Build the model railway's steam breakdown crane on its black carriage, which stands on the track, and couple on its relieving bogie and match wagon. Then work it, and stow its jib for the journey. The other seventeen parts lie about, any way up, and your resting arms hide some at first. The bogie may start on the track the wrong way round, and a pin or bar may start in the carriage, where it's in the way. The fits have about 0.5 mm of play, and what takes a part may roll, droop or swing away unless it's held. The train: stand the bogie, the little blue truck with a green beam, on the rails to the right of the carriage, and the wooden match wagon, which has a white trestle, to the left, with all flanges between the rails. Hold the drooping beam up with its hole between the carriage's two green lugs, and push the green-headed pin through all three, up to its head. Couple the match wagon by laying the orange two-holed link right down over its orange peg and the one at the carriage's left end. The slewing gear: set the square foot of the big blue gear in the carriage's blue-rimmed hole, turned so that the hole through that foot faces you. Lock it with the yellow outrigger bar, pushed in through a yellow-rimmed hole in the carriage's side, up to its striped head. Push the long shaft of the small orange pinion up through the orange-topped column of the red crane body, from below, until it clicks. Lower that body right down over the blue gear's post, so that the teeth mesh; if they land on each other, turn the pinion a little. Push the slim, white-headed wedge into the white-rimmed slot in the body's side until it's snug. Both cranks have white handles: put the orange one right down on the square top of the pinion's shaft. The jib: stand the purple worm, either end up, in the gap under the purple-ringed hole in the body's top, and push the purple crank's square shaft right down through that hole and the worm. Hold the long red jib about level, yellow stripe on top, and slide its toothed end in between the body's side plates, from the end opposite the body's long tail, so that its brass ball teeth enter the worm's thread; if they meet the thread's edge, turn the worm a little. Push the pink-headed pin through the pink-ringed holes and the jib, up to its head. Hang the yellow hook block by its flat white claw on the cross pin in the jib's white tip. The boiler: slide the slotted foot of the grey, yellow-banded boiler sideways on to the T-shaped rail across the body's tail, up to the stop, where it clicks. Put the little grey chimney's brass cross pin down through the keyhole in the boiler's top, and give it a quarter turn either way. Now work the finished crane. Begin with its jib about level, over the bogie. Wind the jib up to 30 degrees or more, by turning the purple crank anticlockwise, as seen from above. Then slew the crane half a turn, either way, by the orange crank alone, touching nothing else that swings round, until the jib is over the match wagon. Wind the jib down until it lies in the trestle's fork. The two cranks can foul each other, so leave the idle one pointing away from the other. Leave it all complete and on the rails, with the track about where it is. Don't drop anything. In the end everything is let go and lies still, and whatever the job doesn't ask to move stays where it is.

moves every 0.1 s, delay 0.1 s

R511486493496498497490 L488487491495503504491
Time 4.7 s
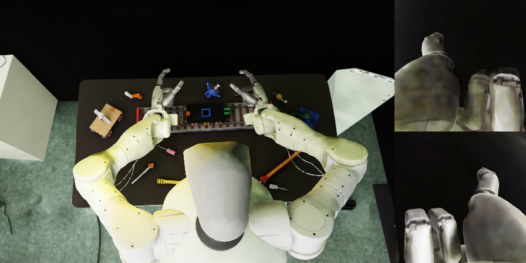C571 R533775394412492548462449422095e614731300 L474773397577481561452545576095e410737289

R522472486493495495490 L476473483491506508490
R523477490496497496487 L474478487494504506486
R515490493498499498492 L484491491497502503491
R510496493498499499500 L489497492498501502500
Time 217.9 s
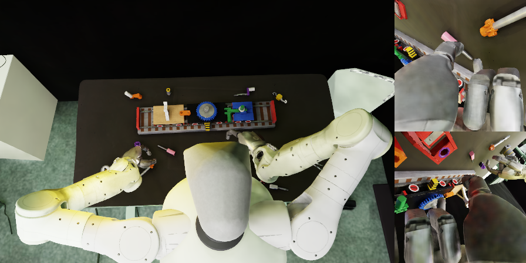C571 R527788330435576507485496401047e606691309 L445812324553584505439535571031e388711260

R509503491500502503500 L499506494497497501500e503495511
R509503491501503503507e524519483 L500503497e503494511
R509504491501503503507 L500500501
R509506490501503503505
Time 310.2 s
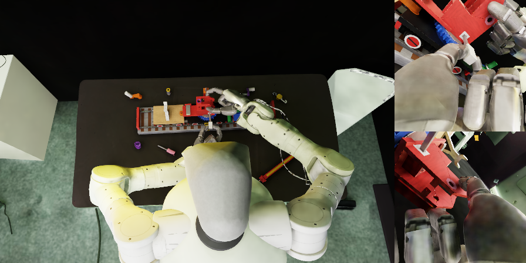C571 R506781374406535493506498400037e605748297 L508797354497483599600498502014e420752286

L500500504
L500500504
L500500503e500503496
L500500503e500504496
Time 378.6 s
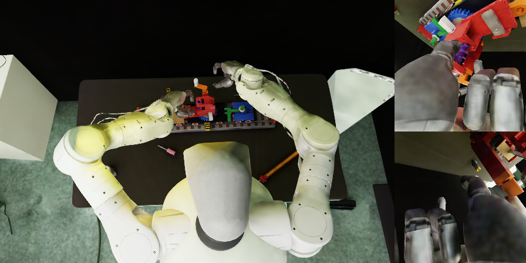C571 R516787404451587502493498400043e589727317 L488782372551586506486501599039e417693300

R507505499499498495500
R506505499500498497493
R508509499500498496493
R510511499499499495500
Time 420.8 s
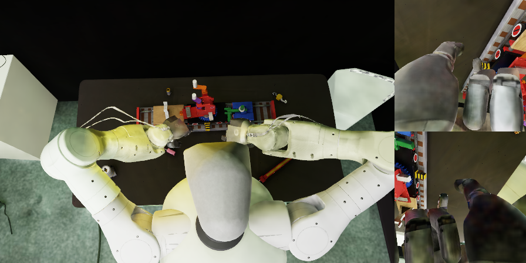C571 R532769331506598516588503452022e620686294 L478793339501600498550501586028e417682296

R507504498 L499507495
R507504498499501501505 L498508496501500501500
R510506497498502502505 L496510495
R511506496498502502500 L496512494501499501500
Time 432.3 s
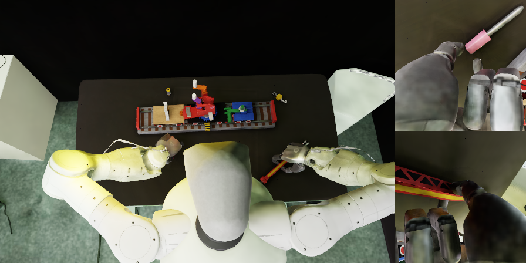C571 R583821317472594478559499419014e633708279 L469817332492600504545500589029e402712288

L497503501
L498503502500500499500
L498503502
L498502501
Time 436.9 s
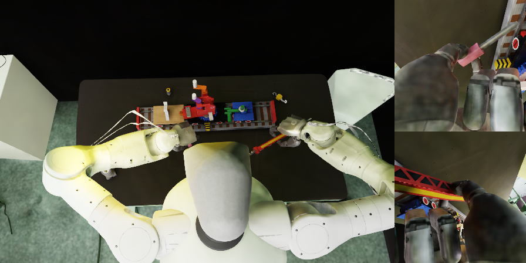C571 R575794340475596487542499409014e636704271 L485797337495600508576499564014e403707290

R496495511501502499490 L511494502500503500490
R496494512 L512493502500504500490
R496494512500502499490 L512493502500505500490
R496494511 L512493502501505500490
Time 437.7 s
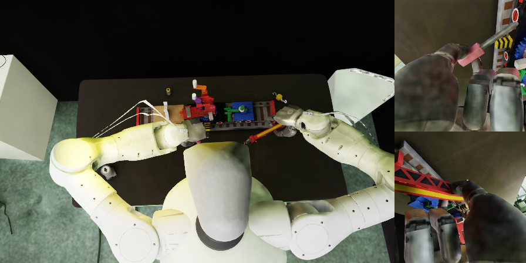C571 R571789349476597490538500407014e633700278 L495791339496600509583498556014e408704295

R496495511500502499490 L511494503500505500490
R495495511 L513493503500505500490
R495495511500502499490 L513494503500504500490
R495495512 L512494503500504500490
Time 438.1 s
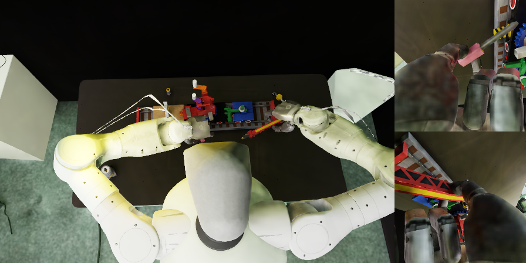C571 R569787354477597491535500406014e631698282 L500789340497600509587498550014e412703298

R495495512500502500490 L512494503500505500490
R495495512 L513493503501505500490
R496497508500501499490 L510495502501504500490
R496497508 L508497503500504500490
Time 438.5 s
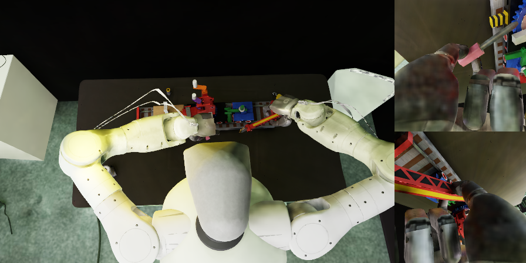C571 R567785359477597492533500406014e628697286 L504786342497599510590498544014e415702301

R495496511500502499490 L508497504500505500490
R494495512 L509496504500505500490
R494496511500502499490 L510496504500505500490
R494496511 L510496504500505500490
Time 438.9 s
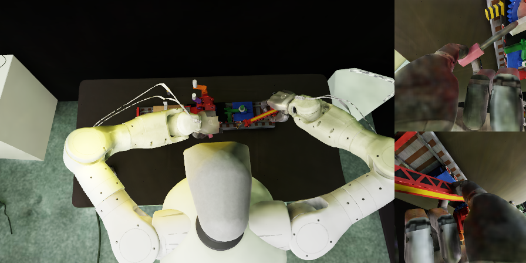C571 R565783363478597493530500405014e626695290 L508785344498599510593498538014e418702303

R495496512500502499490 L510496505501505500490
R495496512 L509496505501505500490
R496497508500502500490 L506498503500504500490
R495497508500502499490 L504499503500504500490
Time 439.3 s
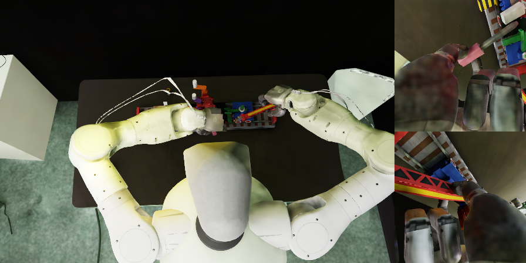C571 R563781368478597494528500404014e623694293 L511783346499599511595498532014e422701305

R493497510500502499490 L504500505500504500490
R492497511501502499490 L504500506500505500490
R493497511500502499490 L503501505501505500490
R492496512500502499490 L503501505501505500490
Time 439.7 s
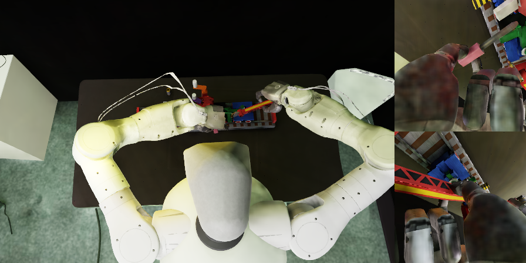C571 R559779372479598495525501403014e620693297 L512783348500599511597497525014e424701306

R492497511500502499490 L503501505500505501490
R493498510500502499490 L503500505500505501490
R495498508 L503500504500504500490
R494499506500502499490 L501500502
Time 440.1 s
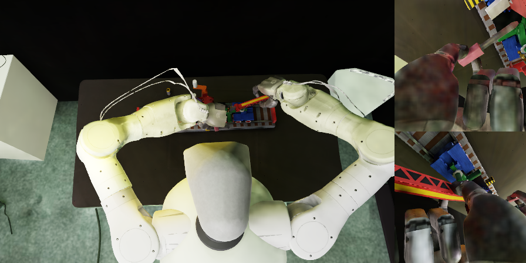C571 R556778376480598496522501403014e617693300 L514783350500599511598498519014e426701307

R493500505500503499490 L500500500
R492501504 Le503493501
R493501503500502500490 Le504492501
R494500503501502499490
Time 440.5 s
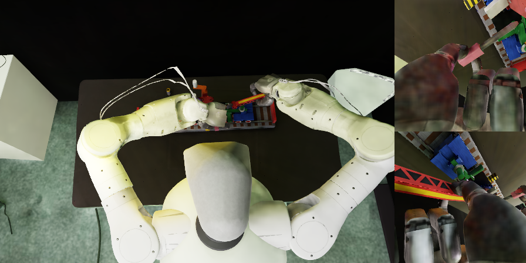C571 R554778378481598497519501402014e615693302 L514783350500599511598498518014e427701308

R495500503
R495500503500502500490
R495500503
R496500503
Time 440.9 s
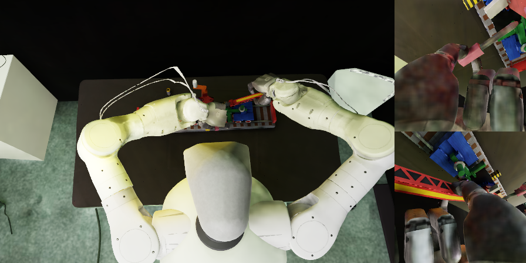C571 R551778379481598498516502401014e614693304 L513783350500599511598498518014e428700308

R496501502500501499490
R496501502
R497500501 Le504493501
R498500501500501500490 Le504492501
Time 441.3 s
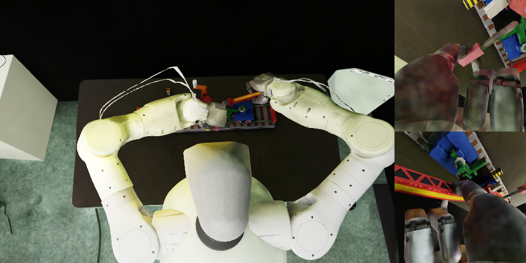C571 R550778380482598499516502401014e612692305 L513784350500599511598498519014e428699308

R497500502
R496500502500501499490
R497500502
R497501501500501500490
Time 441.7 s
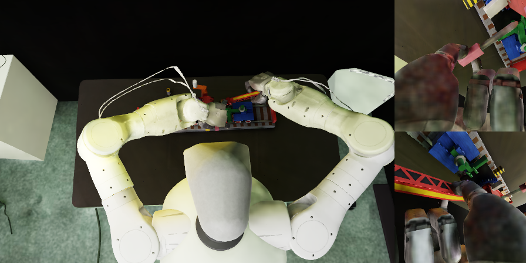C571 R549778381483599499514502401014e611692306 L513783350500599511598498518014e429698308

R497501502
R496500502500501500490
R497500502
Le503495500
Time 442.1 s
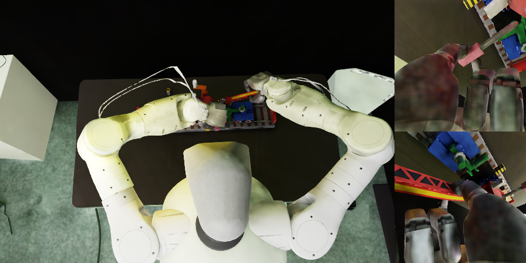C571 R548778382483598500513502401014e610693306 L514783350500599511598498518014e429698308

Le503495500
hold
hold
hold
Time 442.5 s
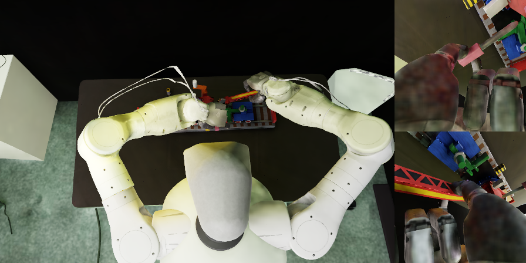C571 R547778382483598500513502401014e610693307 L514783350500599511598498518014e429697308

hold
hold
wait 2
R498500499
R497500499501499500490
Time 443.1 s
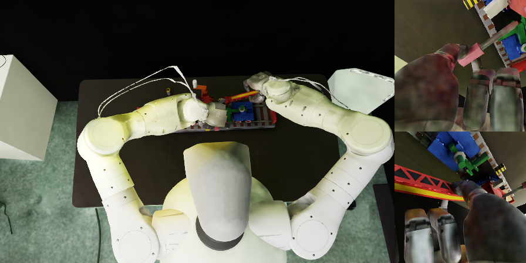C571 R547778382483598500513502401014e610693307 L514783350500599511598498518014e430697308

R497501500502499501490
R498500500
R498500500
R497500500
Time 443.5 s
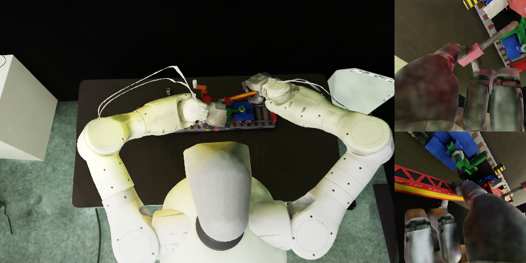C571 R546779381482598501514503401014e610693307 L514783350500599511598498518014e430697308

R497500500
R497500500
R496500500
R496500500
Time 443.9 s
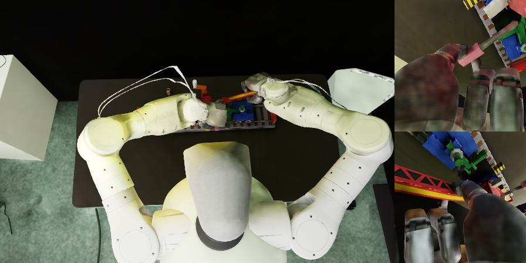C571 R545779381482598501514503401014e609693307 L514783350500599511598498518014e430697308

R498499500
R498499500
R497500500
R496500500
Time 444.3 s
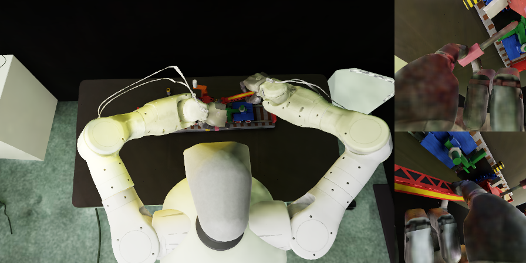C571 R544779381482598501514504401014e609693308 L514783350500599511598498518014e430697308

R496500500
R496500500
R497500500
R497500500
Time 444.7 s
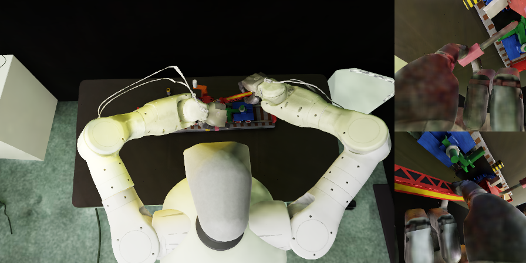C571 R542779381482598501514503401014e608693308 L514783350500599511598498518014e430697308

R497500499
R497499499
R497499500
R496500500
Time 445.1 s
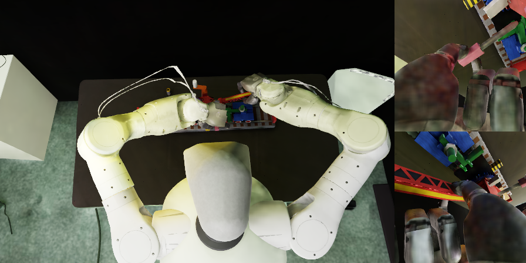C571 R541779380482598501514504401014e608693308 L514783350500599511598498518014e430697308

R497500500
R497500500
R497500500
R497500500
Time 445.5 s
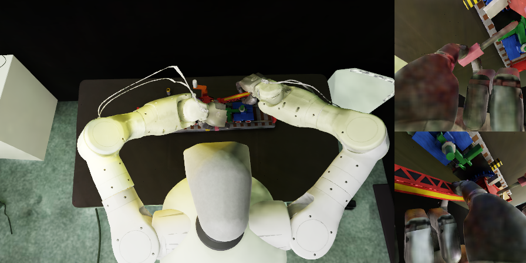C571 R540779380482598501514503401014e607693309 L514783350500599511598498518014e430697308

R496500500
R496500500
R497499500
R498499500
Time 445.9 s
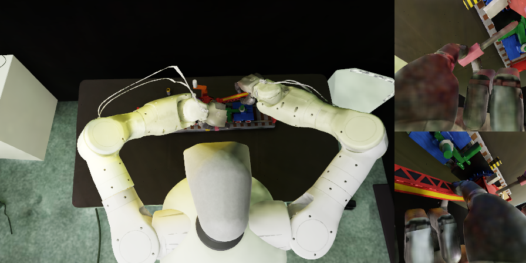C571 R538779380482598501514503401013e606693309 L514783350500599511598498518014e430697308

R497500500
R496500500
R496500499
R497500499
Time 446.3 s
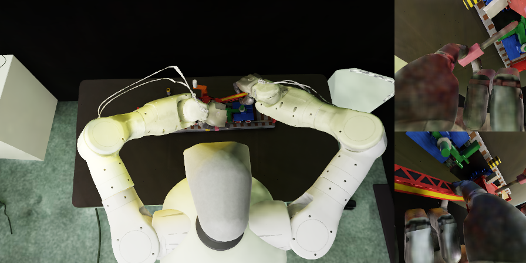C571 R537779380482598501514504401013e606693310 L514783350500599511598498518014e430697308

R498500500
R497500500
R496500500
R496499500
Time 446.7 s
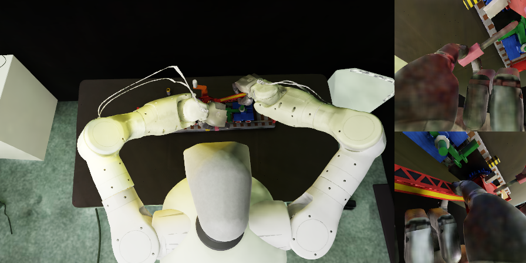C571 R536779380482598501514503401013e605693310 L514783350500599511598498518014e430697308

R497499500
R497500500
R497500500e495495502
R497500500e495495502
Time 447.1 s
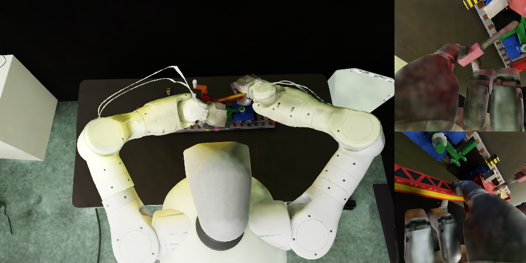C571 R535779379482598501513503401013e604692311 L514783350500599511598498518014e430697308

R496499500
R497500500
R497500500
R497500500
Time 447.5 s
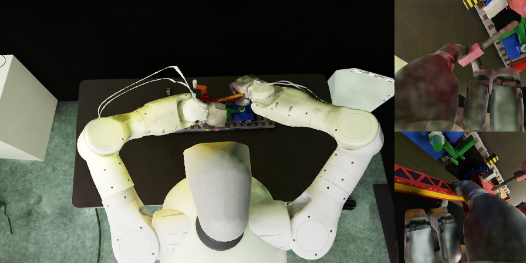C571 R533779379482598501514503401013e603692311 L514783350500599511598498518014e430697308

R497500500
R497500500
R496499500
R496499500
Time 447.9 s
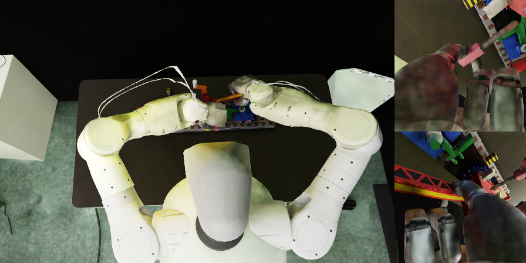C571 R532779379482598501514504401013e602692312 L514783350500599511598498518014e430697308

hold
hold
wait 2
R500500500 L500501501502499500490
R500501500 L500501503503498500490
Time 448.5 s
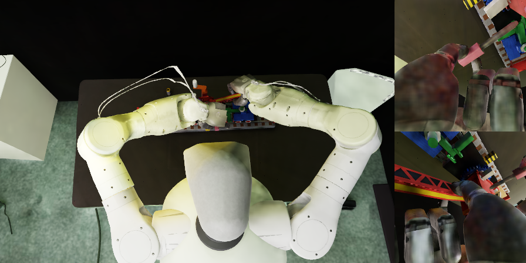C571 R531779379482598501514504401013e602692312 L514783350500599512598498519014e429697308

L499500503
L499500503503499500490
L499500504504498500490
L499500503503498500490
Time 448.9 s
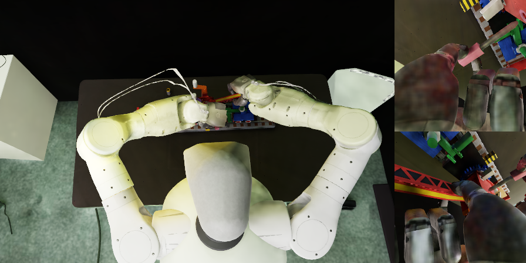C571 R531779379482598501514504401013e602692312 L514783352500599516598497521014e429696308

hold
Re497496501
Re497496501
hold
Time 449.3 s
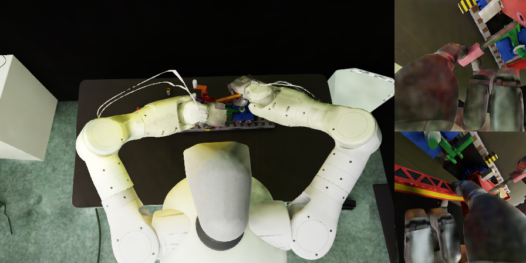C571 R531779379482598501514504401013e601691312 L513783352500599517598497522014e429696308

hold
hold
hold
hold
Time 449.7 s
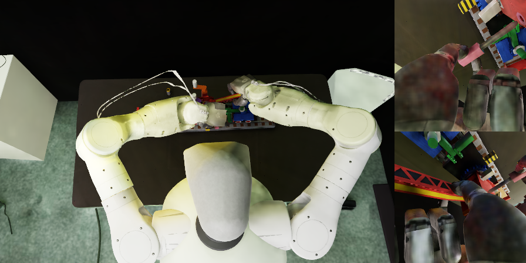C571 R531779379482598501514504401013e601691312 L513783352499598517598497522014e429696308

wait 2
L500500501
L500500503499501500490
L500500504
L500500503
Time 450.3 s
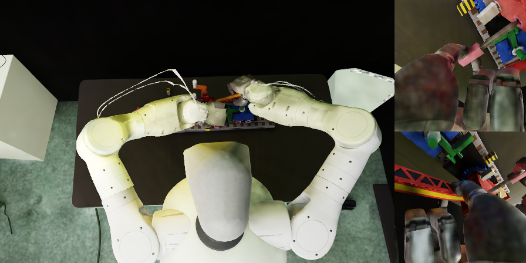C571 R531779379482598501514504401013e601691312 L513784353499599517598497521014e429696308

L500500502
L500500502
L501500503
L501500503
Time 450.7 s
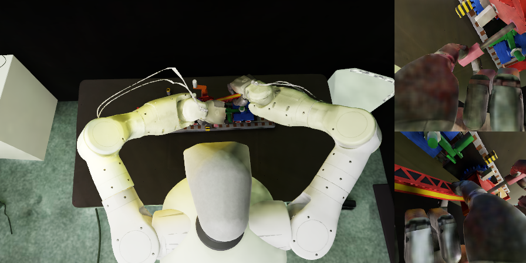C571 R531779379482598501514504401013e601691312 L513784354499599517598497521014e430697308

L500500503
L500500502
L500500502
L500500503
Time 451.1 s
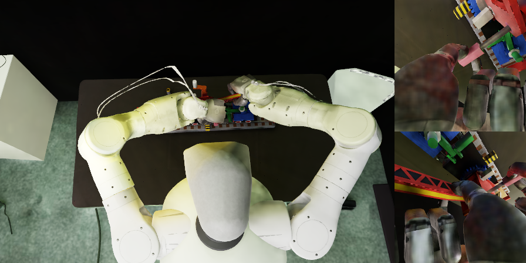C571 R531779379482598501514504401013e601691312 L512784355499599517598497521014e430697308

L500500504
L500500504e505496501
L500500503e506495501
L500500502
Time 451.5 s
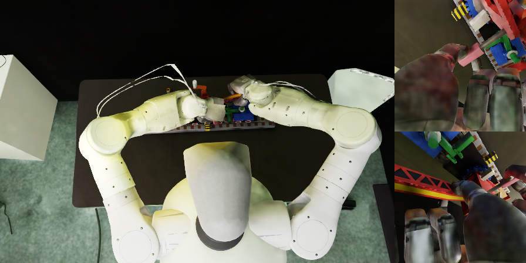C571 R531779379482598501514504401013e601691312 L512784357499599517598497521014e431696309

L501500502
L500500503
L500500503
L500500503
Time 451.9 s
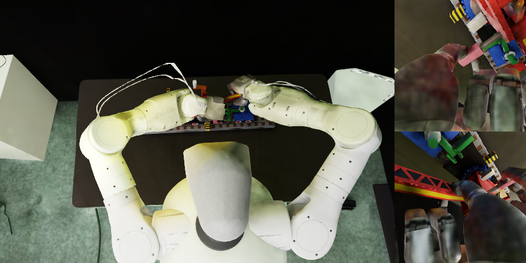C571 R531779379482598501514504401013e601691312 L512784358499599517598497521014e432696309

L500500503
hold
L501500501
L501500502
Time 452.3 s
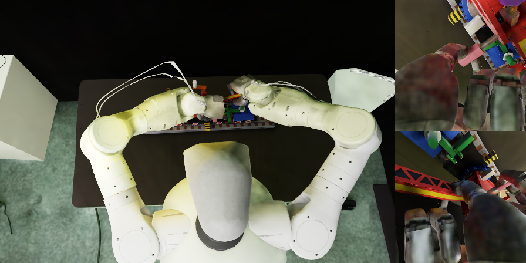C571 R531779379482598501514504401013e601691312 L512784359499599517598497521014e432696309

L500500503
L500500503e506496501
L500500503e507495501
L500500502
